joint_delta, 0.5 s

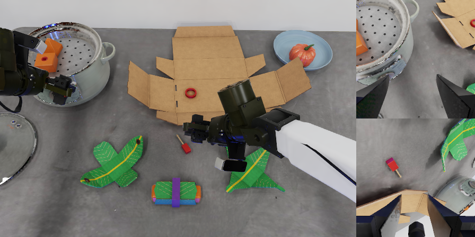R joints 29 96 67 -20 -16 -147, 365 -39 110, 36 56 -75, -19 83 52, 34. L joints 3 95 83 -38 16 21, 448 274 183, 59 -26 -76, -40 -92 0, 63. Camera 1 9 689, 57 -1 -82, -1 -100 1

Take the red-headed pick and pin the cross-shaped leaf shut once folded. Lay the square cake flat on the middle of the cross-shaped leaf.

R518504531430561363499 L523597605523419394501
